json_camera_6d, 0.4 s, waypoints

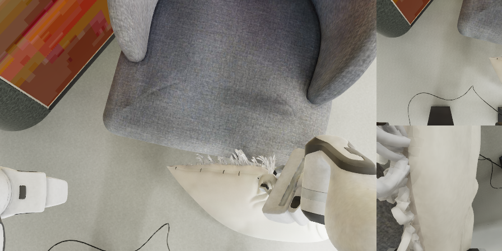R 211 141 1034, -66 -7 75, -52 76 -39, 38. L -319 129 759, -1 16 99, 100 -2 1, 78. Camera 1083, 0 -18 -98
{"right": {"position": [0.211, 0.141, 1.034], "rotation": [0.542, 0.644, 0.540, -0.520, 0.761, -0.387], "gripper": 0.038}, "left": {"position": [-0.319, 0.129, 0.759], "rotation": [-0.017, -0.987, 0.162, 1.000, -0.016, 0.011], "gripper": 0.078}}

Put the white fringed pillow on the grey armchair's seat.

{"right": {"position": [0.205, 0.127, 0.935], "rotation": [0.593, 0.540, 0.598, -0.441, 0.838, -0.320], "gripper": 0.000}, "left": {"position": [-0.319, 0.129, 0.759], "rotation": [-0.017, -0.987, 0.162, 1.000, -0.016, 0.011], "gripper": 0.078}}
